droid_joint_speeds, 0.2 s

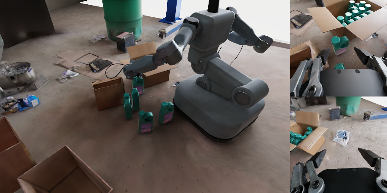R joints -122 70 70 135 27 -29 -29, 297 -337 361, 78 20 -59, 25 -97 -1, 101. L joints 145 -30 -78 -94 -45 -10 47, 267 481 289, 55 -48 -68, -65 -76 0, 75. Camera -709 1080 1105, 60 -43 -68, -58 -81 0

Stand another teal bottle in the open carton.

[0.00, 0.00, 0.00, 0.00, 0.00, 0.00, 0.00, 0.00, -0.03, -0.16, -0.09, 0.68, -0.06, -0.41, 0.62, 0.25]
